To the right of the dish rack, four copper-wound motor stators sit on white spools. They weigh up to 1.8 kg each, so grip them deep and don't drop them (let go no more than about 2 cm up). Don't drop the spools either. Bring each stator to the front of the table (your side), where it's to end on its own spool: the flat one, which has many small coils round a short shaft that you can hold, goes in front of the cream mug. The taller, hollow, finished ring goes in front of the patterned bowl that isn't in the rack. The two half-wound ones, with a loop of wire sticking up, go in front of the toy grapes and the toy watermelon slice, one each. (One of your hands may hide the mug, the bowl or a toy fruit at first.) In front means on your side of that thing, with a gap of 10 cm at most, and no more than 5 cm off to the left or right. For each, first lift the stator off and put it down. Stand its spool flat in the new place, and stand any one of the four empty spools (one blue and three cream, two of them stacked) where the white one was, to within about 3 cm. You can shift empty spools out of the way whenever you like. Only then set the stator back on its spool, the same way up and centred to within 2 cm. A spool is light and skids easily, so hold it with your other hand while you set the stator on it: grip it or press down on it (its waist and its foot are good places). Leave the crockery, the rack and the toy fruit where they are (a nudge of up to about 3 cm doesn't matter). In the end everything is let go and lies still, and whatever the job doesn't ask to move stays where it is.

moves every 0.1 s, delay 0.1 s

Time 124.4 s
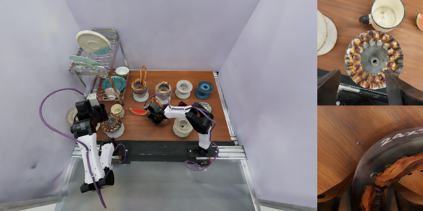C560 R496739357473593524566500575036 L414679342482571568597500526057

R493501497499500501523
R493501498500500501523
R493501498499500501521
R499505489494499499500
R504511482490498498500
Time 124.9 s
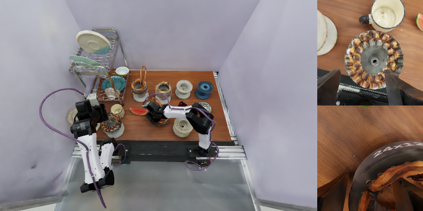C560 R494736361471590533567495574057 L414679342482571568597500526057

R504511482490498498500
R504511482490498498500
R505508483491498498500
R506504487493499497500
R506504491495500497500
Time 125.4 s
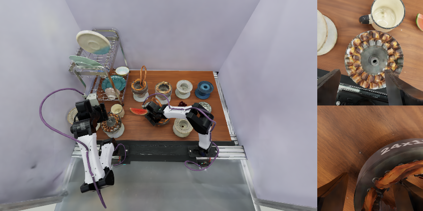C560 R493737359470591529566498575057 L414679342482571568597500526057

R505503494496500497500
R506494495498500499500
R507484495499500500500
R508468494501501502500
R508451494503501504500
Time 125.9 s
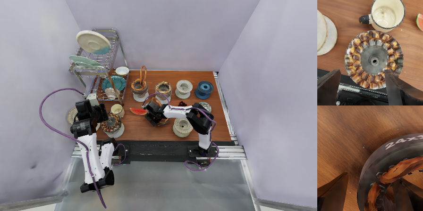C560 R494735357470592526565500576057 L414679342482571568597500526057

R507447495504501505500
R507453495504501504500
R509474496
R511493496499501497500
R511503497498501496500
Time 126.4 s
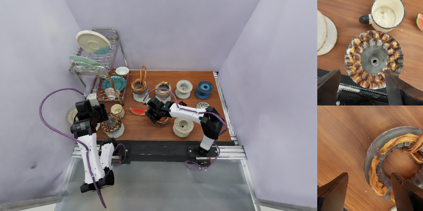C560 R493718356462587531565501576057 L414679342482571568597500526057

R509504498499501496500
R507503500499501497500
R506502500
R505502501
R504501502
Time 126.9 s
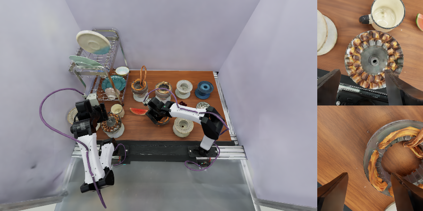C560 R495718355464589529565501576057 L414679342482571568597500526057

R503501502
R502501502
R501500503
R501500502
R501500502
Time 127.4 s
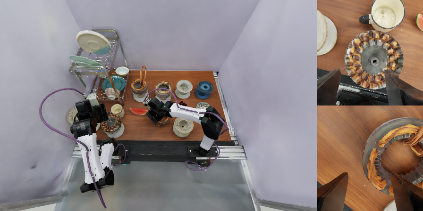C560 R495718355466589529565500576057 L414679342482571568597500526057

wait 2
R508498509 L495500498500496500500
R515495518501499500500 L489500496500492500500
R524491528501498500500 L483500493500488500500
R528488532501496501500 L481500492500486500500
R528484531500493502500 L481500491500486500500
R517484519500492503500 L488500494500491500500
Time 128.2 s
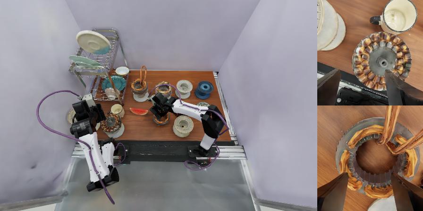C560 R504718364469590531568498573057 L409679340473571566593500538057

R515483518500491503500 L490500495500493500500
R517485519500491502500 L492500496500494500500
R522484525500491502500 L490500495500493500500
R520487522500493502500 L492500496500494500500
R520490522500492502500 L495500498500497500500
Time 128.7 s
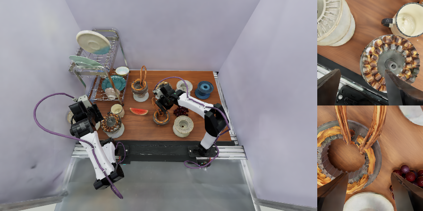C560 R512713376467589532566498575057 L404679338466571562587500548057

R519493520499491501500
R522493525498490501500
R518496521498492501500
R519501522497492500500
R519504520495492500500
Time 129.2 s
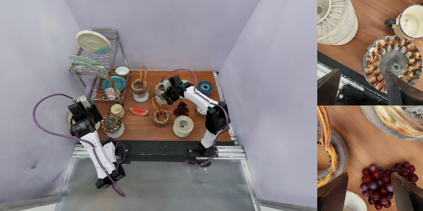C560 R522707388465587534564496576057 L403679337464571561587500550057

R520502525495491501500
R517503520496493501500
R518504520496493501500
R517506520496492501500
R518505527496492502500
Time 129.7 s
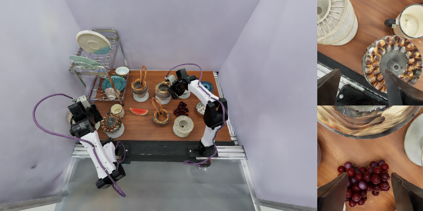C560 R531705399466588532562496578057 L404679337465571561587500550057

R516507521496493502500
R517510520495494501500
R513511516495493502500
R511511518496493502500
R509513514496493503500
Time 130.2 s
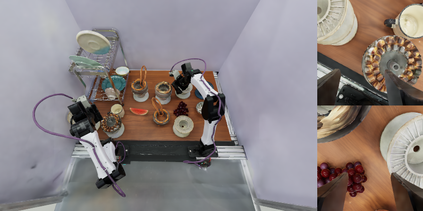C560 R539705411465589531560496580057 L404679338465571561587500550057

R509512510495495502500
R505511507496495503500
R502510505496495503500
R501510503496495503500
R500510503496496503500
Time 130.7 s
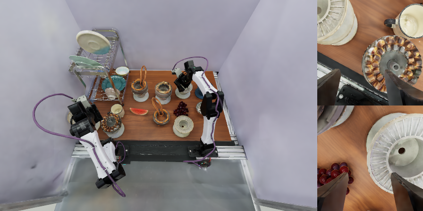C560 R544707416466589530559496581057 L404679338465571561587500550057

R500510504496496503500
R500511503496496503500
R500511503496496503500
R500510500496496504500
R498509498496496504500
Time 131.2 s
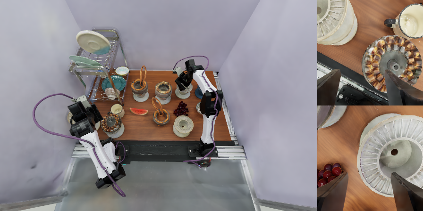C560 R546708419466589529559496581057 L404679338465571561587500550057

R496508497497497504500
R494508497497497504500
R494508497497497503500
R494508497497497503500
R495507497497497503500
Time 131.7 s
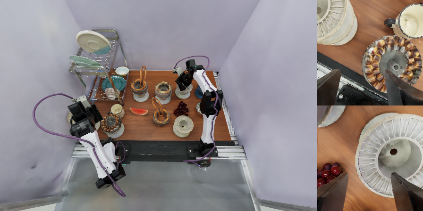C560 R546709420465589528558498581057 L404679338465571561587500550057

R496505497498498502500
R498502498
hold
hold
hold
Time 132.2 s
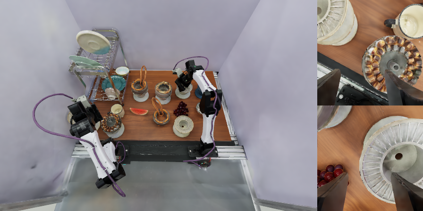C560 R545710419462589525556501583057 L404679338465571561587500550057

hold
R503506500499500499500
R505513501499500498500
R505519501498500497500
R504523501497500496500
R502525501497500496500
R502524501498501496500
